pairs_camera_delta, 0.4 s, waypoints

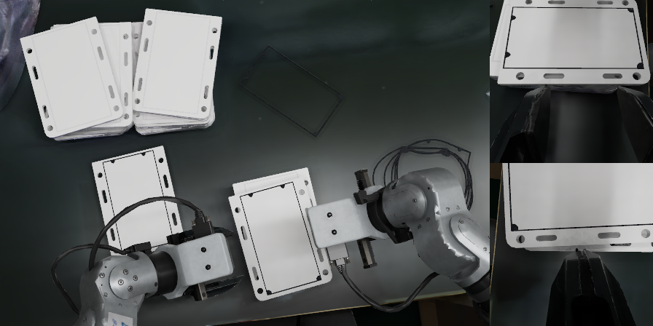R 110 86 789, -47 28 83, -25 -95 18, 0. L -18 120 784, 73 -8 68, 27 95 -18, 51. Camera 869, 0 -16 -99

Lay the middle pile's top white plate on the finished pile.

R: position x=-2 y=-3 z=-1 rotation rx=+0.7 ry=+0.1 rz=-1.2 | L: position x=+0 y=+0 z=+2 rotation rx=+0.0 ry=-0.6 rz=+0.6 grip=-1
